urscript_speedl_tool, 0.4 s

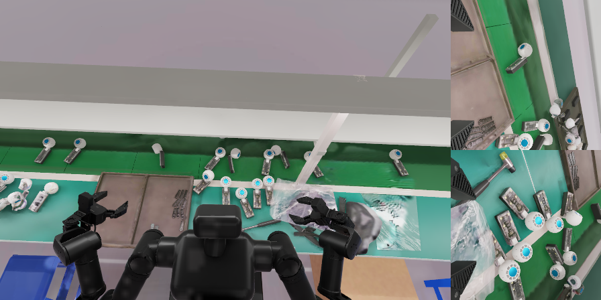R 354 1150 433, -55 71 44, 54 -10 84, 79. L -463 1086 460, 32 57 76, 91 2 -40, 108. Camera 1342, 2 83 55, 100 -2 0

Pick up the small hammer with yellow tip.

speedl(in_tool([-0.014, -0.097, 0.161, 0.72, -0.26, -0.77]), a=5) # right
rq_move(140) # right
speedl(in_tool([0.000, 0.000, 0.000, 0.00, 0.00, 0.00]), a=5) # left
rq_move(0) # left
